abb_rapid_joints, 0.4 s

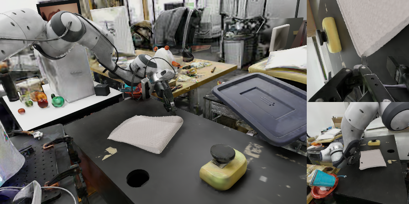R joints 37 75 -31 -62 -23 98 44, 654 4 49, -16 -87 -47, 18 44 -88, 37. Camera 224 -651 477, 41 81 -43, 87 -49 -9
MoveAbsJ [36.7,74.8,-30.8,-62.2,-23.2,98.4,43.8], vmax, fine, tool0;
g_MoveTo 36.9;

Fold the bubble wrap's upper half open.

MoveAbsJ [36.4,75.2,-30.8,-61.9,-23.0,98.4,44.4], vmax, fine, tool0;
g_MoveTo 37.2;
